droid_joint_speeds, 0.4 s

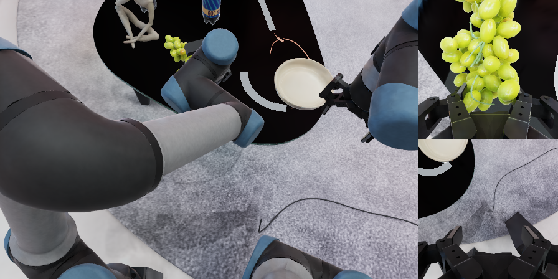R joints -204 -117 116 -90 -90 18, 328 -245 321, 1 -1 -100, -66 -75 0, 85. L joints -220 -70 113 -142 -73 -60, 570 47 93, 30 13 -94, 37 -93 -1, 55. Camera 21 37 882, 43 -1 -90, 2 -100 2

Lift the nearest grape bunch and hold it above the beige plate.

[0.00, 0.00, 0.00, 0.00, 0.00, 0.00, 0.00, -0.02, -0.01, 0.01, -0.01, -0.02, 0.15, 0.82]
